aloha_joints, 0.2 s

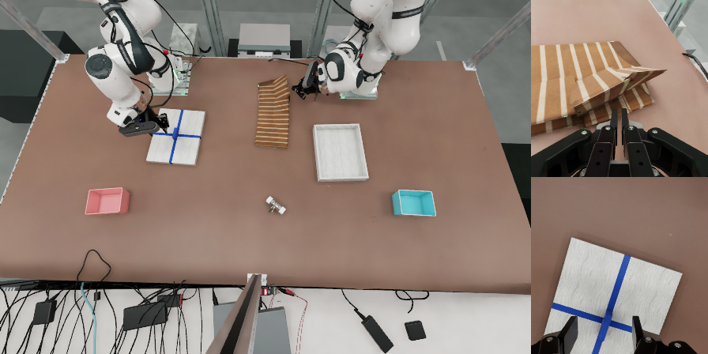R joints 50 -18 -35 -147 -14 132 12, 410 -419 203, 1 0 -100, 24 -97 0, 55. L joints -67 3 9 -167 -112 133 151, 63 167 62, -38 -67 -64, -92 31 23, 7. Camera 872 33 1034, -31 -1 -95, -2 100 0
[-1.177, 0.053, 0.150, -2.918, -1.951, 2.314, 2.635, 0.08, 0.869, -0.322, -0.612, -2.573, -0.247, 2.305, 0.201, 0.63]

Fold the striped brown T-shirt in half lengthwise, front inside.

[-1.189, 0.197, 0.132, -2.830, -1.979, 2.244, 2.747, 0.07, 0.869, -0.322, -0.612, -2.573, -0.247, 2.305, 0.201, 0.63]
